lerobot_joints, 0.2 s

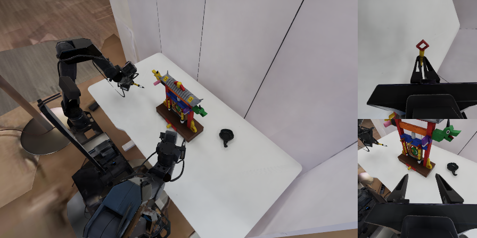R joints 23 78 -12 -43 14 -5, 260 -177 213, 73 56 -39, 61 -80 -1, 69. L joints -10 111 -40 -10 26 -118, 356 343 80, 49 34 -80, 75 30 59, 9. Camera 30 -471 900, 37 43 -82, 76 -65 0
{"right_j1.pos": 23.0, "right_j2.pos": 78.2, "right_j3.pos": -11.6, "right_j4.pos": -42.5, "right_j5.pos": 14.3, "right_j6.pos": -4.9, "right_grip.pos": 72, "left_j1.pos": -9.5, "left_j2.pos": 111.4, "left_j3.pos": -40.4, "left_j4.pos": -9.5, "left_j5.pos": 25.6, "left_j6.pos": -118.4, "left_grip.pos": 10}

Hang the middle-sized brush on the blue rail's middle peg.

{"right_j1.pos": 22.2, "right_j2.pos": 77.8, "right_j3.pos": -12.2, "right_j4.pos": -41.5, "right_j5.pos": 15.0, "right_j6.pos": -5.3, "right_grip.pos": 72, "left_j1.pos": -17.7, "left_j2.pos": 109.7, "left_j3.pos": -36.0, "left_j4.pos": -13.7, "left_j5.pos": 31.9, "left_j6.pos": -115.4, "left_grip.pos": 0}
